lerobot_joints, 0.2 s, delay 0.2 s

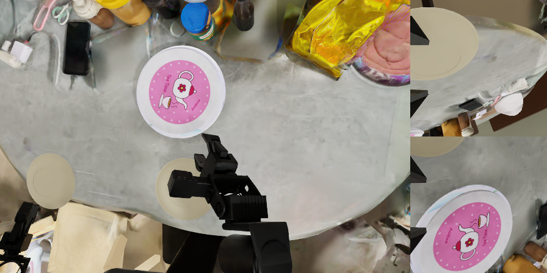R joints 39 -14 18 -130 47 24 43, 255 -77 85, 50 48 -72, 86 -40 32, 56. L joints 60 2 45 -100 67 31 -42, 68 467 71, 89 -6 -45, 36 -50 79, 57. Camera 303 -205 712, -3 19 -98, -1 -98 -19
{"right_j1.pos": 39.1, "right_j2.pos": -14.0, "right_j3.pos": 17.9, "right_j4.pos": -130.1, "right_j5.pos": 47.5, "right_j6.pos": 23.5, "right_j7.pos": 43.0, "right_grip.pos": 52, "left_j1.pos": 60.1, "left_j2.pos": 2.1, "left_j3.pos": 45.0, "left_j4.pos": -99.6, "left_j5.pos": 67.2, "left_j6.pos": 30.6, "left_j7.pos": -42.0, "left_grip.pos": 53}

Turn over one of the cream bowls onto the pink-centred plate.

{"right_j1.pos": 37.8, "right_j2.pos": -12.2, "right_j3.pos": 21.9, "right_j4.pos": -132.8, "right_j5.pos": 45.2, "right_j6.pos": 36.3, "right_j7.pos": 42.9, "right_grip.pos": 53, "left_j1.pos": 57.9, "left_j2.pos": 8.3, "left_j3.pos": 41.3, "left_j4.pos": -80.1, "left_j5.pos": 74.3, "left_j6.pos": 32.5, "left_j7.pos": -58.1, "left_grip.pos": 52}
